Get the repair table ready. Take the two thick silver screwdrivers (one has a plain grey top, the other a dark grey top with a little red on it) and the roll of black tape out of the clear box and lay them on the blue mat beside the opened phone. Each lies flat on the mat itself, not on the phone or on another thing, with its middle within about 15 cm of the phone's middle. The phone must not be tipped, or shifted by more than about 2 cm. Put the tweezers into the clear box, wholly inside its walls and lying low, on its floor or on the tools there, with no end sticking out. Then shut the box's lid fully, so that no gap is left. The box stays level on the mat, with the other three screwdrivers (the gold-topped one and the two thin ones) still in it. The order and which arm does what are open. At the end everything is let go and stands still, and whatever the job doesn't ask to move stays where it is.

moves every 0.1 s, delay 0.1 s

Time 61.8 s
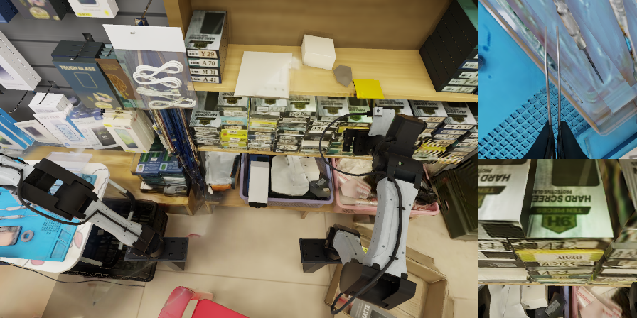C559 R593656367504556583600499495098 L334704341488598515566497575006

L490491527498465504500
L492496525498465503500
L494501518497468502500
L494503513497471502500
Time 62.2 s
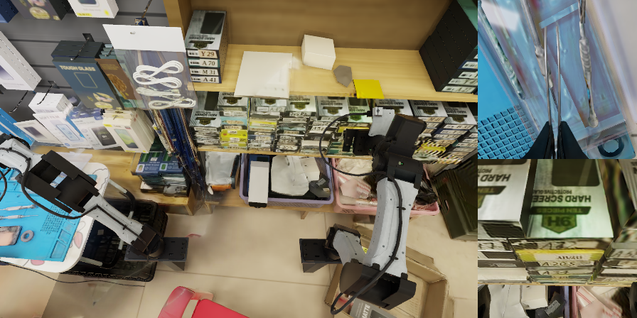C559 R593656367504556583600499495098 L333702353483598511543497590006

L491510507497478503500
L489515502497485503500
L489517500497491504500
L488517499498494505500
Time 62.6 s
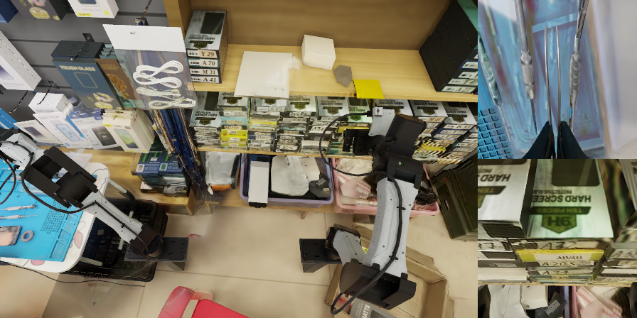C559 R593656367504556583600499495098 L333706357483598507526497597006

L490516498497496505500
L491514498497497504500
L491509498497497504500
L492508497497497504500
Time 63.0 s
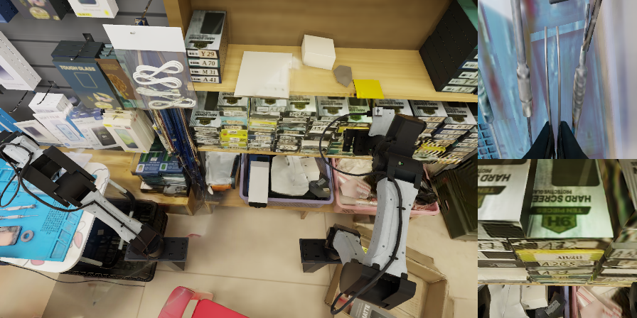C559 R593656367504556583600499495098 L331710358482598507524497597006

L493508496497498504500
L493510495497498503500
L494509495497498503500
L494508494497498503500
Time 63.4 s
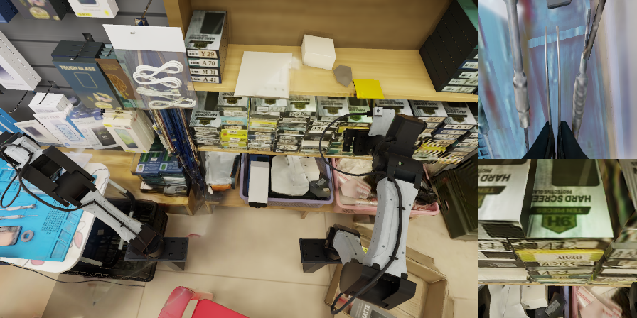C559 R593656367504556583600499495098 L330712358482598507523497597006

L495506494497498503500
L494505494497498503500
L494505494497498503500
L495505494497498503514
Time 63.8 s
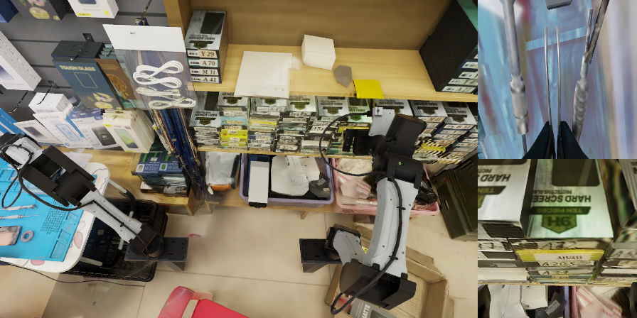C559 R593656367504556583600499495098 L330713358482598507523497597006

L496504494497498503509
L496504494497498503505
L496503494497498503500
L496502494497498503500
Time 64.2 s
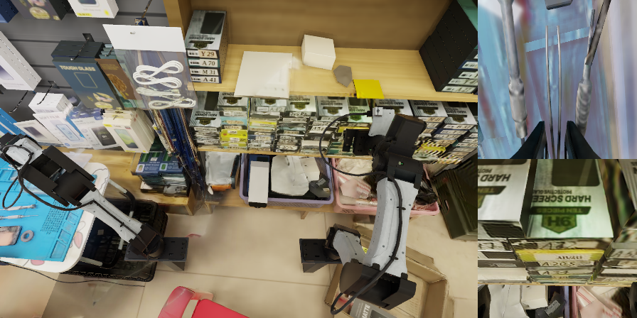C559 R593656367504556583600499495098 L330714359481598507523497597015

L496502494496498503500
L496502494496498502500
L496501495497498502500
L497501495497498502500
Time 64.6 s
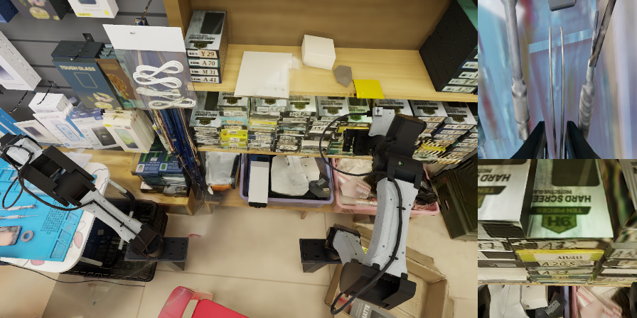C559 R593656367504556583600499495098 L330714358481598506523498597015

L497501496498499502500
L497501496498499502500
L497500496498498502500
L497500496498499502500
L497501496498499502500
L497501496498499502500
L498501496498499502500
L498501496498499502500
L498500496498499502500
L498500496498499502500
L498500496498499502500
L498500496498499502500
L498500496498499502500
L498500496498499502500
L498500496498499502500
L498500496
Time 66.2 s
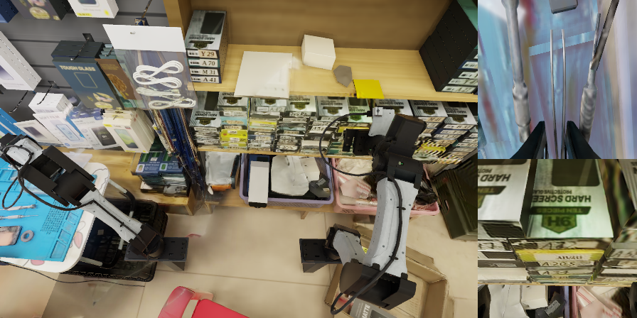C559 R593656367504556583600499495098 L329714358480598506523499597015

L499500496
L500500497
L500500497
L501500497
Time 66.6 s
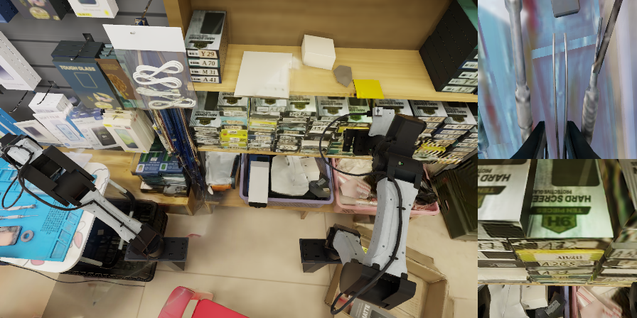C559 R593656367504556583600499495098 L329714358479598505523500597015

L501495498
L501489498
L502473500
L502457502
L506451509498503504508
L513457512497507507508
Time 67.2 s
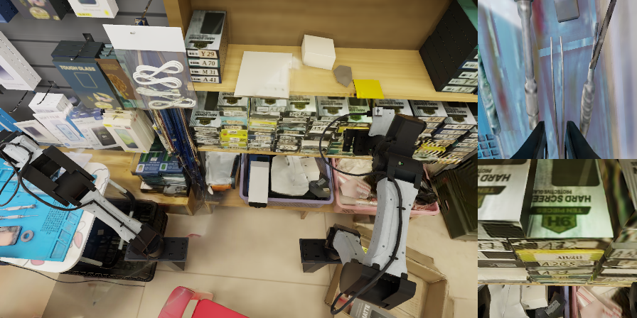C559 R593656367504556583600499495098 L328708358478597504522501597017

L524472514493512509517
L527476516493516513513
L523479516493518517519
L518479517494518520513
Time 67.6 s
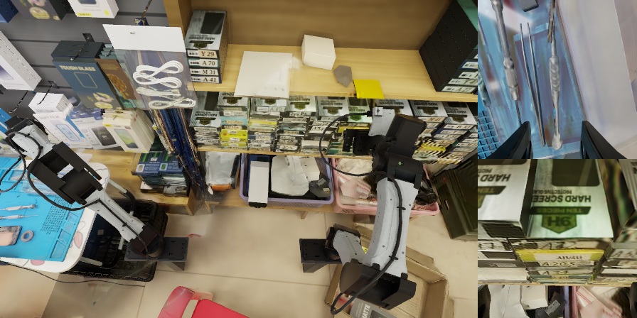C559 R593656367504556583600499495098 L336703363472596500534510594038

L513479520494519522519
L511479521495519523513
L511478523495519523519
L511477523496518523512
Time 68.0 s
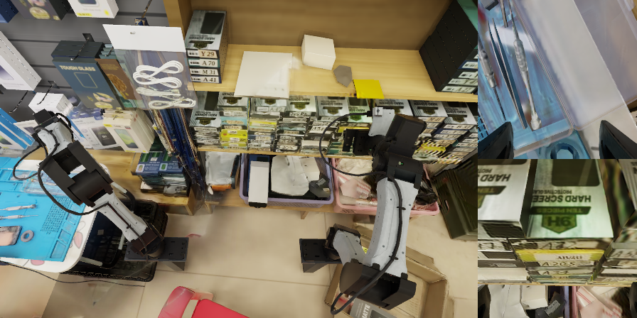C559 R593656367504556583600499495098 L344703368457590499549525583063

L510477523496518523518
L509478522496518523513
L505481521496518522518
L502482520497518522512
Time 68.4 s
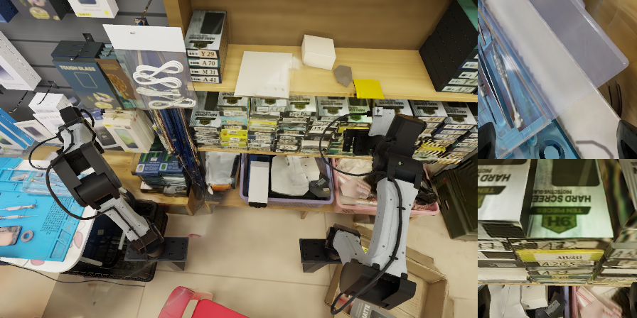C559 R593656367504556583600499495098 L351702374442581502560541569087

L496491521499514519509
L493496522501509516500
L490495521503506513500
L488499518503503510500
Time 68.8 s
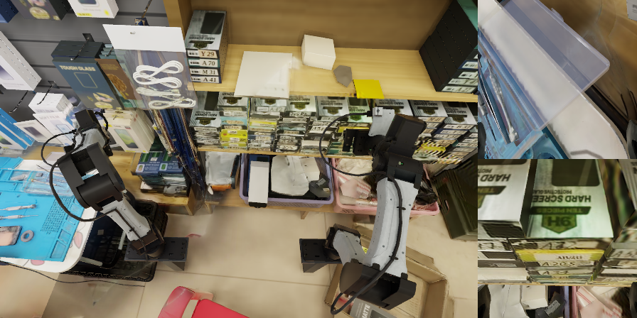C559 R593656367504556583600499495098 L353704378432573507562553558098

L488505513502502507500
L489508511502502505500
L491506509502501504500
L491503509502501504500
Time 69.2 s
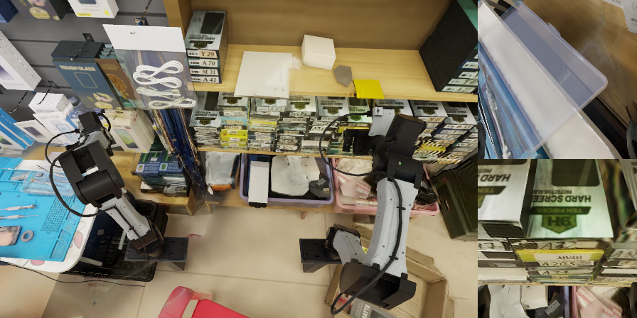C559 R593656367504556583600499495098 L351707380428569509560556557098

L492501509502501504500
L492503507502501503500
L492504506502501503500
L492504506502501503500
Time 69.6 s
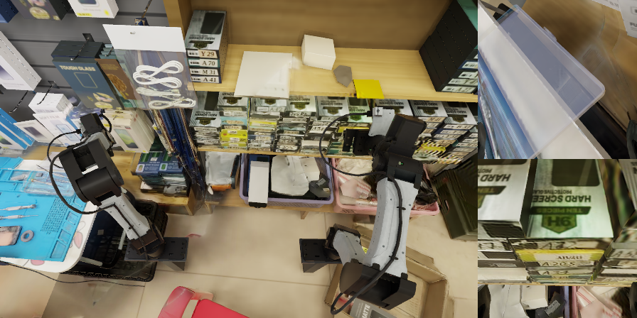C559 R593656367504556583600499495098 L350709381427567510560556557098

L493501505
L493498505
L494496504
L494496504
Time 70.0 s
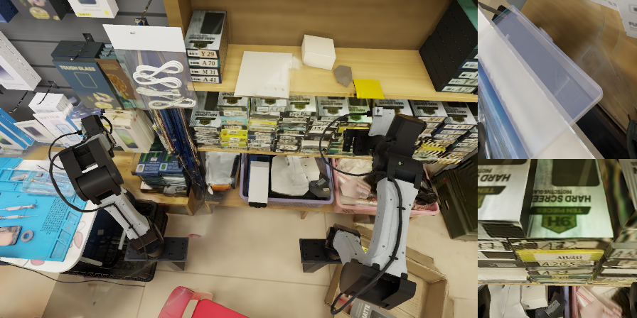C559 R593656367504556583600499495098 L349711382426567511560557557098

L495497503
L495497503
L495497503
L495497503
L495497503
L495497503
L495497503
L495497503
L496497503
L497497503
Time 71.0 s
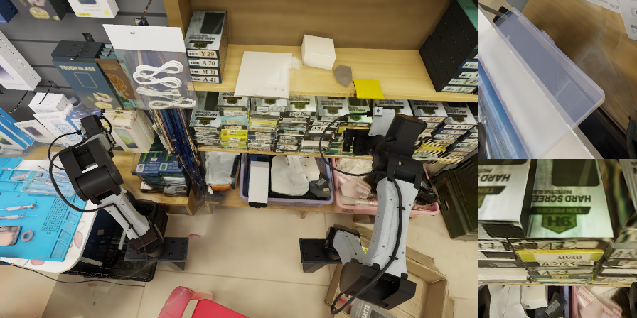C559 R593656367504556583600499495098 L348711382426566511559557557098

L497497503
L498497503
L498497502
L499497502
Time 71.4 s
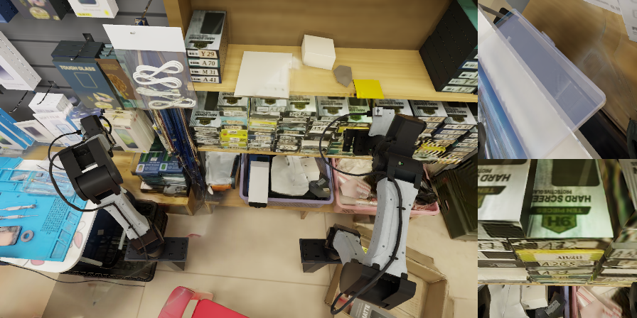C559 R593656367504556583600499495098 L348711382426566511559557557098

L499497502
L499497502
L499497502
L499497502
L499497502
L499497502
L499498501
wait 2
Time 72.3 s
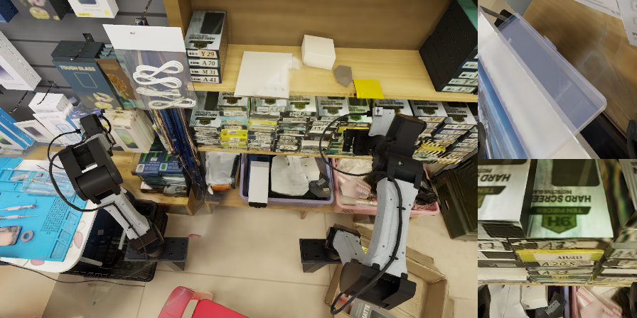C559 R593656367504556583600499495098 L348710383425565512559557557098

hold
L498505500
L496509500
L494515500499500501500
L493518500
L492517500500501502500
L491515499500501503500
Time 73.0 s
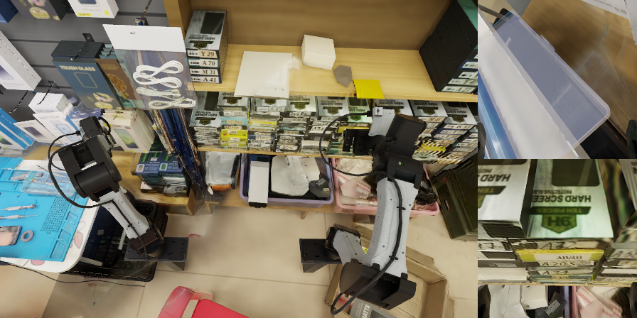C559 R593656367504556583600499495098 L345714383425565511558558558098

L491512498500501503500
L490509499499501504500
L490507498499501504500
L490507498499501505500
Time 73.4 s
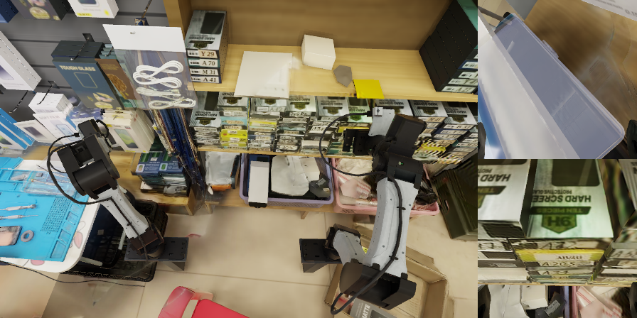C559 R593656367504556583600499495098 L341716384422562512556559558098

L492505498499501505500
L493504498499501505500
L497498498500502506500
L500492499501502507500
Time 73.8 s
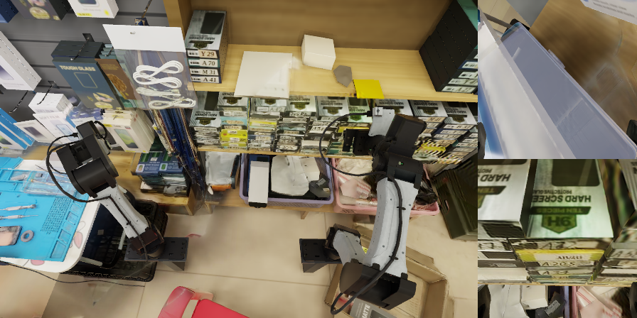C559 R593656367504556583600499495098 L338716384420558513554562557098

L502488500501502509500
L503481502502502510500
L504476503504504512500
L505472504505505513500
